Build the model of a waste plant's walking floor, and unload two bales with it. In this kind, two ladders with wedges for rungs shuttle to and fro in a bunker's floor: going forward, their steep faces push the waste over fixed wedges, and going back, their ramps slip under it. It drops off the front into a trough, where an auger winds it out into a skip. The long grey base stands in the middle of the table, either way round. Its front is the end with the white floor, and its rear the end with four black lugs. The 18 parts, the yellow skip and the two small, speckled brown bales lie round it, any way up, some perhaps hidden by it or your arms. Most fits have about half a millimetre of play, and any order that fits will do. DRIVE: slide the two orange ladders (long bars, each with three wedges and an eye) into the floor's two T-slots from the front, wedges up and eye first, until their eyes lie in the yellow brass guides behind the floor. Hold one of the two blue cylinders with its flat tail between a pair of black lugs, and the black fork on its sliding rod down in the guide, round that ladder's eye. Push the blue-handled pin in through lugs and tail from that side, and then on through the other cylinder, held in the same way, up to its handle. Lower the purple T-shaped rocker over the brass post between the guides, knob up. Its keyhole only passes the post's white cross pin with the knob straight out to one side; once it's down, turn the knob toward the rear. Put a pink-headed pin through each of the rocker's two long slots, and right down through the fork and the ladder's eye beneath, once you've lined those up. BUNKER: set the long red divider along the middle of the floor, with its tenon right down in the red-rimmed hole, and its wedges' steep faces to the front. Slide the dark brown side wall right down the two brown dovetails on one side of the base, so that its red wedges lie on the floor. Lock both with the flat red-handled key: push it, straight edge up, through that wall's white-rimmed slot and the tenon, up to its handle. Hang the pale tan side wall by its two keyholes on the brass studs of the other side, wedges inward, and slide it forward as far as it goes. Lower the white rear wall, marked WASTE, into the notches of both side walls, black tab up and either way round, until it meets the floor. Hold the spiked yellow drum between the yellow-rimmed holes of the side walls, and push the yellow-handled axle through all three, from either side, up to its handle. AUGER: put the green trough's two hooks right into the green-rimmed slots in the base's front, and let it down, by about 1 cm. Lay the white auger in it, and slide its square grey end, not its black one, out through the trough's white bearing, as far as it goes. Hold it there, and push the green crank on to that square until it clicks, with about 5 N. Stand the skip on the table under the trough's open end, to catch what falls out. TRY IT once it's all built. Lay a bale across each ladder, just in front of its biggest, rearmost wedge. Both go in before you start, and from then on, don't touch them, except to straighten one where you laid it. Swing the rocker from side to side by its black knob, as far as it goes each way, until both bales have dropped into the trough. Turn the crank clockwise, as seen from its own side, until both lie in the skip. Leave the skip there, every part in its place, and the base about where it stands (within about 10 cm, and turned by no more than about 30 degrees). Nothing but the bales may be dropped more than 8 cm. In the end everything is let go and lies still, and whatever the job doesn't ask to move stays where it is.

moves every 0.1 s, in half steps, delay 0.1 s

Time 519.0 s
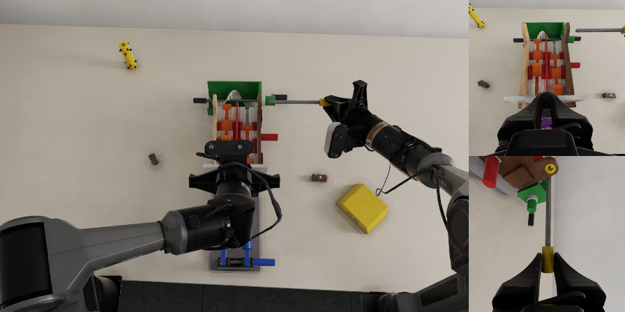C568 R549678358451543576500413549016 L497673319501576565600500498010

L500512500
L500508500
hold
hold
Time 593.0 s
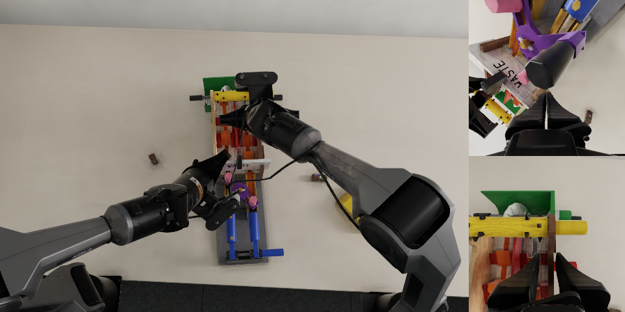C568 R509685354496585552600502504022 L483685320521581556429552452000

R507512486494498492500 L483490479492498504500
R507512486494498492500 L479492475492498504500
R507510488496498492500 L479502473492498504500
R503508490496498494500 L476514471490496507500
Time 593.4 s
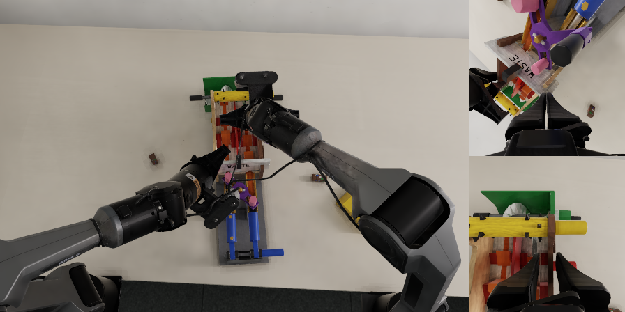C568 R509686353497586552600501504022 L483679320523579557430554453000

R502506494 L476518471488496509500
R500506496 L476520469488496509500
R498504498 L476518469488496509500
L476520469486496509500
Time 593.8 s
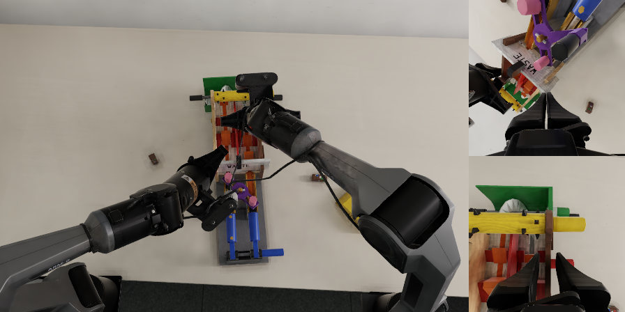C568 R510686353499586550600499505022 L483676318523579558430554453000

L479522473488496509500
L481526475488498509500
L483530479488498507500
L483532481488498507500
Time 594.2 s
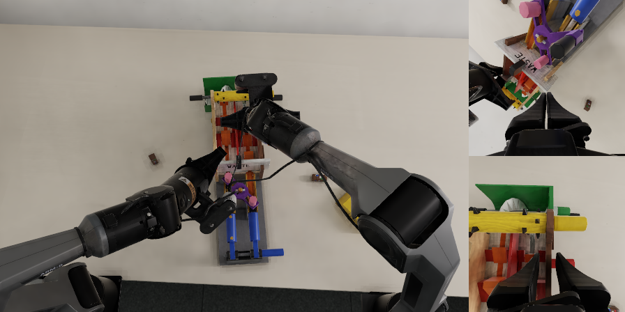C568 R510687353499586550600499505022 L482674317522579558430554453000

L483534481488496507500
L483534481488496507500
L483534481488496507500
L483532483488496509500
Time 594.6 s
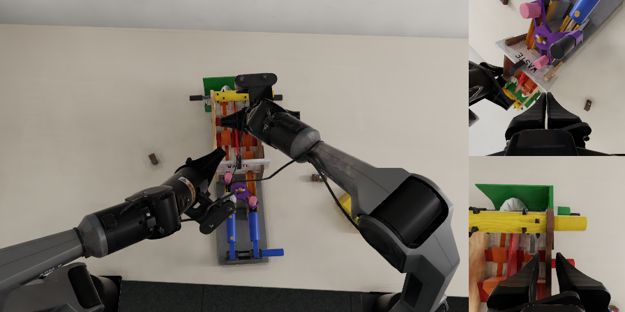C568 R510687353499587550600499505022 L482674316522579557430554452000

L485524487492498508500
L490516493494500506500
L496512496
L498508498
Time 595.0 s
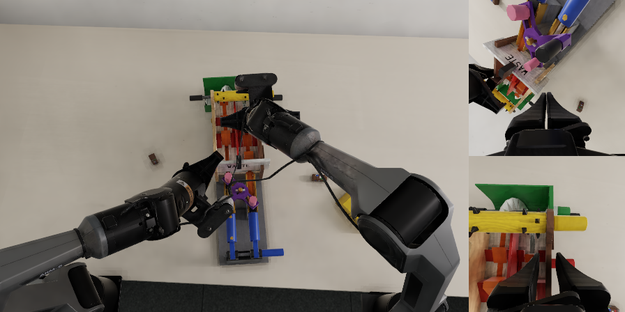C568 R510687353499587550600499505022 L480677315520582554430550449000

L500504500
hold
hold
hold
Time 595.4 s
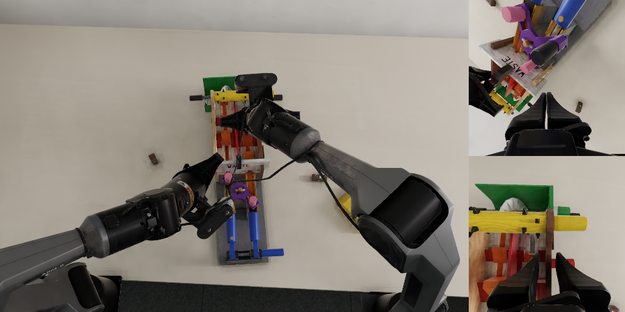C568 R510687352499587550600499505022 L480678314519582553429549449000

hold
R501484490
R503470480
R505456472
R508448468
R509464476
R507482484
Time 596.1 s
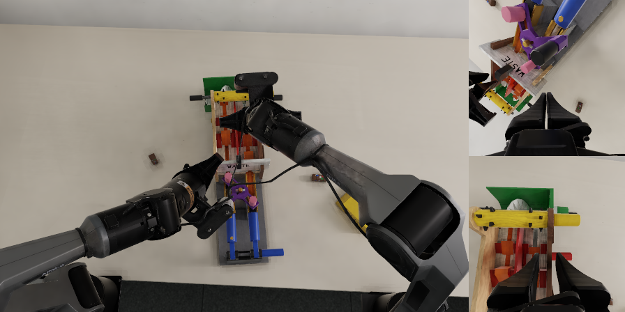C568 R510681349498586550600499505022 L480678314519582553429549449000

R505494490
R506496492
R506496494
R506494496
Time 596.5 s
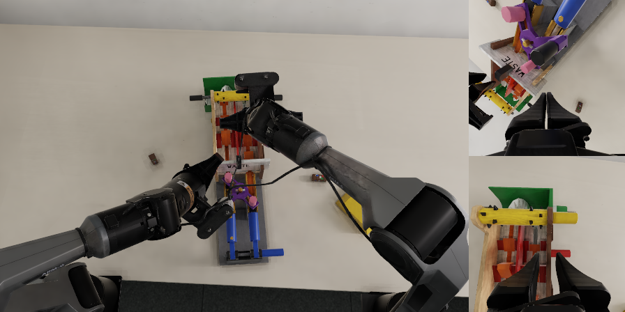C568 R510680348498586550600499505022 L480678314519582553429549449000

R506496496
R504496498
hold
hold
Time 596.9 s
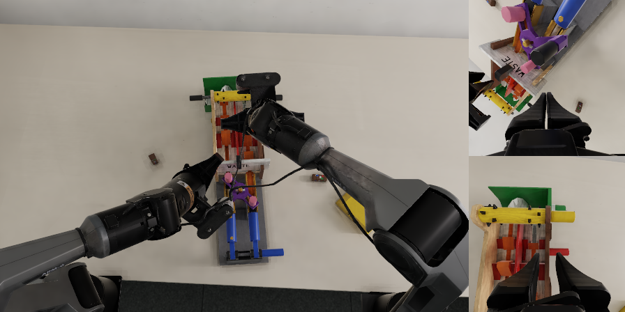C568 R510679348498586550600499505022 L480678314519582553429549449000

hold
R528490497496494494540 L500490502
R558480493491490488540 L498478500
R578474492489486485540 L498470500
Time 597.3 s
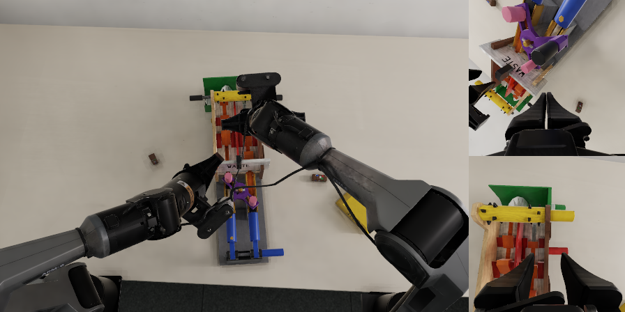C568 R512678347498587549600498507046 L480678314519582553429549449000

R587474487485484483532 L496466498498496498500
R587476479483478485519 L494462498498490494500
R575480476481478487506 L494462498496488492500
R572488466479472491500 L490468499491478486500
